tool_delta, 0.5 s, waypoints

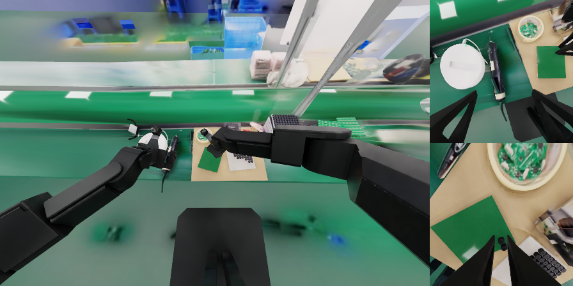R 10 606 299, -8 99 12, 67 -3 74, 21. L -212 506 237, 13 87 47, 96 0 -27, 99. Base. Camera 632, 0 87 50, 100 0 0

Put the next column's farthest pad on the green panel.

R480546479495510505505 L501500500500500500501 B500500500
